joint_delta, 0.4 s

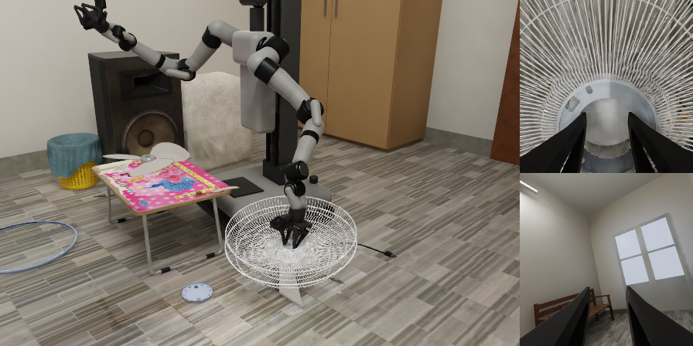R joints -25 33 15 -103 70 7 -26, 654 -294 964, 69 40 60, 61 -76 -20, 36. L joints 29 49 26 -79 26 45 -31, 219 557 208, 21 0 -98, 27 -96 6, 41. Torso joints 238. Base. Camera 994 1695 968, -47 -81 -34, -87 50 0

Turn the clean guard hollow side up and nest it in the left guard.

L463482473562479458501515 B500500500
